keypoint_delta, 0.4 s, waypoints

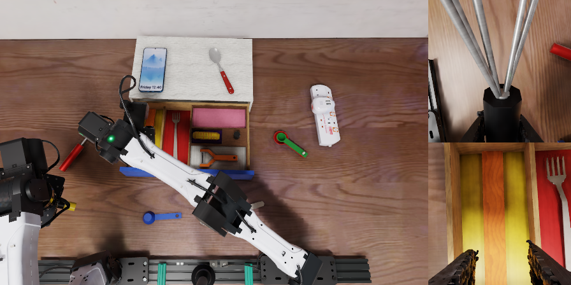R -196 777 288, 5 88 48, 100 -3 -4, 38. L -385 672 88, -41 91 6, 17 1 98, 20. Camera 866, 1 95 32, 100 -1 0

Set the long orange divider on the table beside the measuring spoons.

R497566502491498502500501501 L500500500497500480503500520
